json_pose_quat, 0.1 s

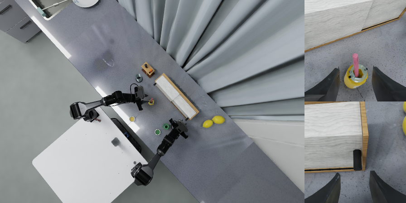R 500 -230 105, 78 2 -63, 1 -100 -1, 31. L 416 71 141, 58 -48 -66, -46 -86 22, 39. Camera 358 -55 1299, 6 7 -100, 75 -66 0
{"right": {"position": [0.500, -0.230, 0.105], "rotation": [0.009, -0.902, -0.003, -0.433], "gripper": 0.031}, "left": {"position": [0.416, 0.071, 0.141], "rotation": [0.196, 0.893, -0.175, 0.364], "gripper": 0.039}}

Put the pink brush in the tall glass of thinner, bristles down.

{"right": {"position": [0.500, -0.237, 0.101], "rotation": [0.002, -0.906, 0.003, -0.424], "gripper": 0.030}, "left": {"rotation": [0.196, 0.893, -0.175, 0.365], "gripper": 0.040}}
